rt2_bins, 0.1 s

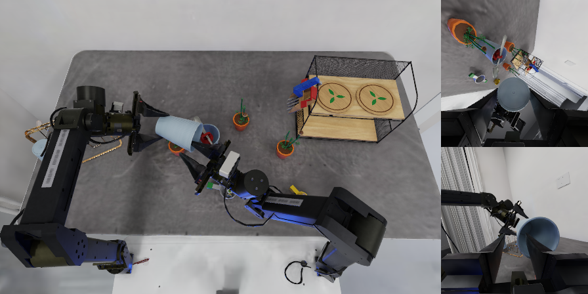R 265 94 264, 47 84 28, 88 -43 -21, 39. L 338 168 260, 25 -84 -48, 60 -25 76, 61. Camera -7 2 887, 41 1 -91, 1 -100 -1

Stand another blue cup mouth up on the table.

0 128 127 128 128 128 127 255 128 128 128 128 128 128 200
